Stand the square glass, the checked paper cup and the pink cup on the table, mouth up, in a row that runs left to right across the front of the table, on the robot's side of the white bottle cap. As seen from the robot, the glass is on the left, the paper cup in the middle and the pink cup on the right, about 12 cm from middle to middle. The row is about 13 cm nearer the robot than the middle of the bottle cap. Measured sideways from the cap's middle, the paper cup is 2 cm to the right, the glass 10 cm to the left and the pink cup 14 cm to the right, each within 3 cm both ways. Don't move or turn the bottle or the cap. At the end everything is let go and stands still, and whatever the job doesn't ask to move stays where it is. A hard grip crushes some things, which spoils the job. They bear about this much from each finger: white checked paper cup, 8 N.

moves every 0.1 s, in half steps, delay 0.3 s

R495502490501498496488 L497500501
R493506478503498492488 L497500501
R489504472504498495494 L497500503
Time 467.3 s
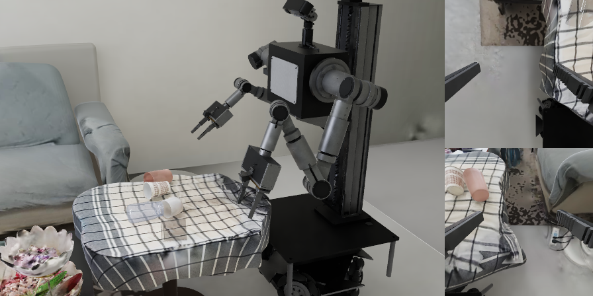C521 R463691786427563474466500594093e574669841 L511686593468594490469499595092e570672604

R489506472504498495500 L497500503
R488506474503498492500 L497502503
R490504475503498492500 L497502503
R490504475505498493500 L497500503500500500500
R491506473505496493500 L497500503
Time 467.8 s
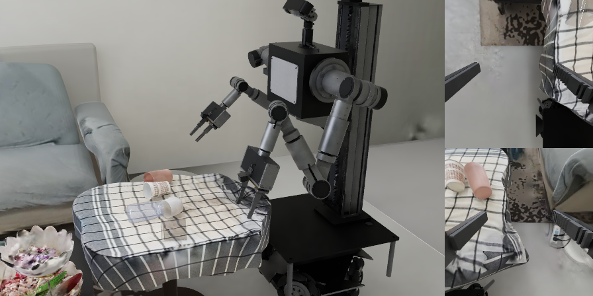C521 R461693781432568475464499593082e564676835 L510687593468594490469499595092e570672605

R489506472503496492500 L495500502
R488506474503498492500 L496500500501500503500
R489506472503498492500 L497500501
R491506473504498495500 L497500503
R491504473504496495500 L497502503
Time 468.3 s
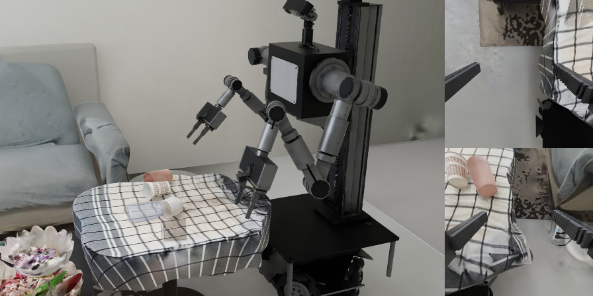C521 R459694775437574475462499593082e550682825 L509687594468594490469500595092e569672605

R492506476503496492500 L497500503
R488504474503498492500 L497500503
R489506472505498493500 L497500503
R490504471505498493500 L497500501500500500500
R492504476503498492500 L497500501
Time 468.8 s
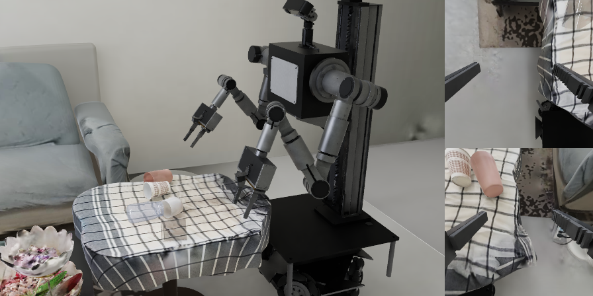C521 R456695768442578476460498592082e539685816 L508687595467594490470499595092e569672605

R490506475503496492500 L497502503
R491506473505496493500 L495500502
R491506473505498493500 L495500502502500501500
R491506473503498492500 L497502501
R491506471503496492500 L497500503
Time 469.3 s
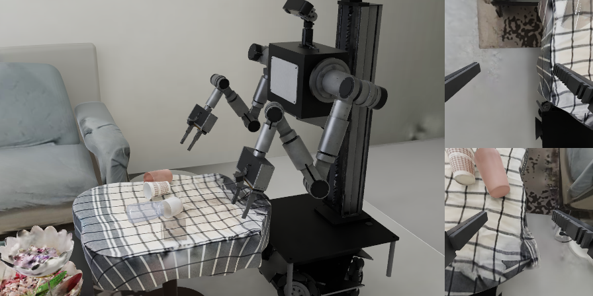C521 R453696762448583478457498590082e528684808 L507688596467594490470500596092e569672606

R491504473504496495500 L497500503499500502500
R491504473504498495500 L497500503
R490506475505498493500 L497500501
R491506473505496493500 L497500503
R491506473503496492500 L497500503
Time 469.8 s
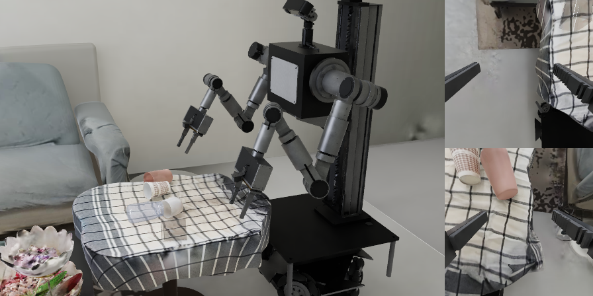C521 R451697755454586479455497589082e520683800 L505688597467594491471499596092e569673606

R491506473503498492500 L495502502500500500500
R491506473505498493500 L497502501
R491506473505496493500 L497500501
R491506473505496493500 L497500503
R491506473505498493500 L497500503502500501500
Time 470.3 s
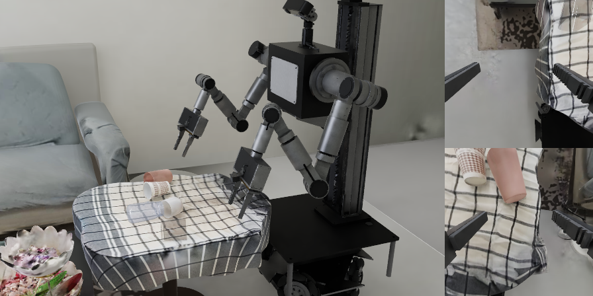C521 R448698748460590481453497588082e514680794 L504689597466594490471500596092e569673606

R491504473503498492500 L497500503
R491504473503496492500 L495500502
R492506476505496493500 L495500502499502502500
R493506474505498493500 L497500503
R491506473504498495500 L497500501
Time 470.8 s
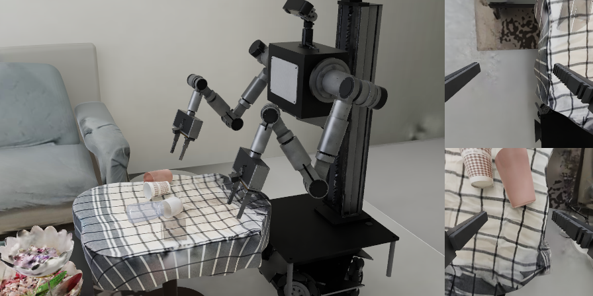C521 R445699742467593483450498587082e508676787 L503689598466594491472499596092e569673607

R491506473504496495500 L497500501
R491506473505496493500 L497500503
R491506473503498492500 L497500503e496502511
R492506476503498492500 L497500503
R492506476505496493500 L495502502
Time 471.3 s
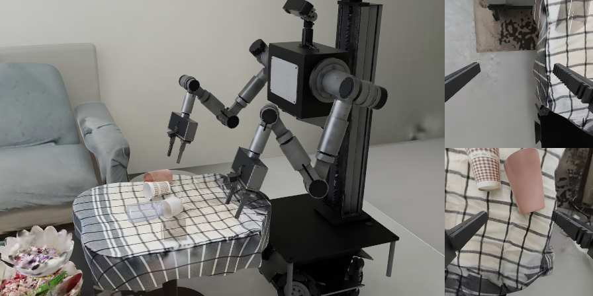C521 R443701735473595486448498585082e503671781 L502689599465593491473499596092e569673607

R491504473505496493500 L496502500
R489504472505498493500 L497500501
R491506473504498495500 L497500503
R491506473504496495500 L497500503502502501500
R493506474505496493500 L497500503
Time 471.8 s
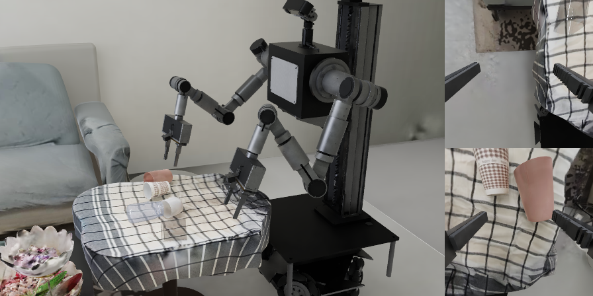C521 R441702729481597489446499584082e498665775 L501690600465593491473499596092e568673609

R490506475505498493500 L497500503
R490506475504498495500 L497500503
R491504473504496495500 L497500501
R491506473502498494500 L496500500
R492506476502498494500 L495500502
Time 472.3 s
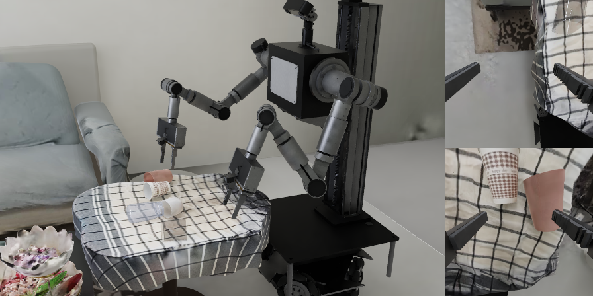C521 R438703722486599492444499583082e493658770 L500691600465593492474499596092e568673609

R492504480504498495500 L497500503499500502500
R494504483
R495504485503498499500 L500500500
R497506486501498496500 L497500501
R496506488
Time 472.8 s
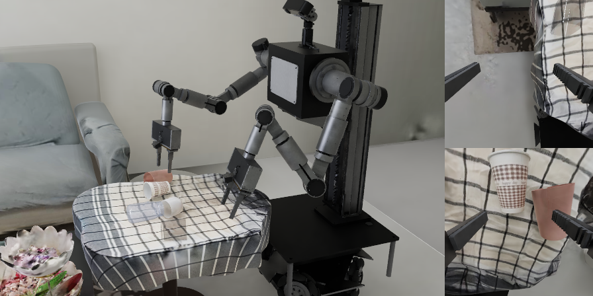C521 R436703716491599494442500582082e489651765 L498691601465593491474499597092e567673609

R496504488503498499500e502482482 L499500502
R496504488e503480480 L499500502
R498504489 L497500501
R496504492501500498500
R498504493
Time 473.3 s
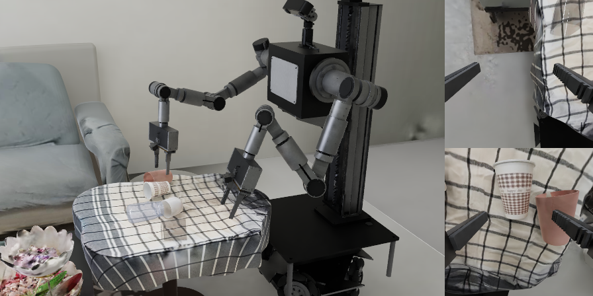C521 R434704713494600495442500581082e488646762 L498691601464593491474499597092e567673609

R498504493 L499500502
R498506493503498499500
R498504493
R498502493 L498500499
R500504496
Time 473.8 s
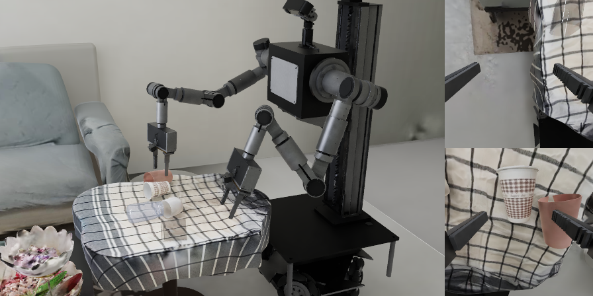C521 R433704711495600496441501581082e487643760 L498691602465593491474499597092e567673610

R500504496
R500506496 L499502502
R500506496501500498500
R500504496e502486488
R500502496e505488487 L497500501
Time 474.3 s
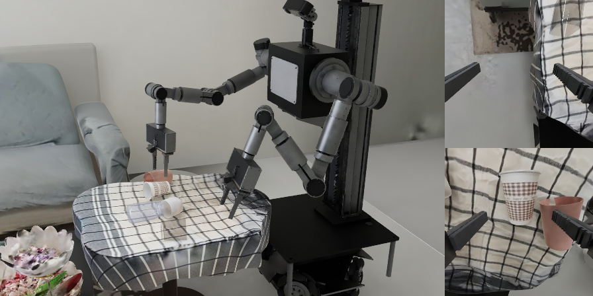C521 R433704709495600496441500581082e486640759 L497691602464593491474499597092e567673610

R500504496
R500506496503498499500
R500506496
R500504496
R501504498
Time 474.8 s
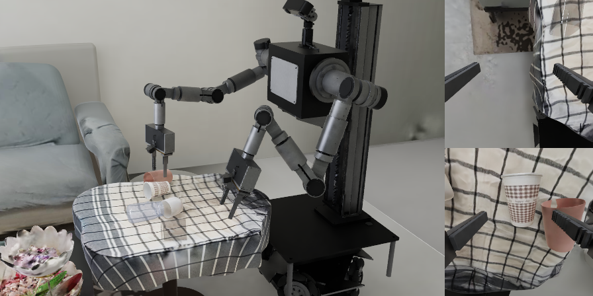C521 R432704708496600496441501581082e486638757 L497691602465593491474499597092e567673610

hold
hold
hold
hold
hold
